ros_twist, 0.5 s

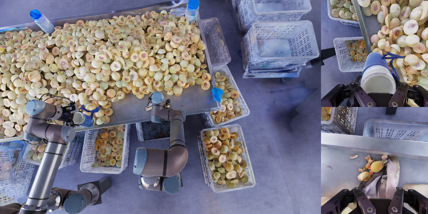R 553 -353 17, 5 -12 -99, -9 99 -12, 70. L 510 200 281, -8 -24 -97, 95 -30 0, 83. Camera 248 -282 1354, 21 -4 -98, -19 -98 0

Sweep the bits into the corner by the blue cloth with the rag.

right_twist: {linear: {x: -0.004, y: -0.058, z: 0.000}, angular: {x: 0.00, y: 0.00, z: 0.00}}
right_gripper: {position: 0.070}
left_twist: {linear: {x: 0.006, y: -0.057, z: -0.005}, angular: {x: -0.01, y: 0.00, z: -0.04}}
left_gripper: {position: 0.043}
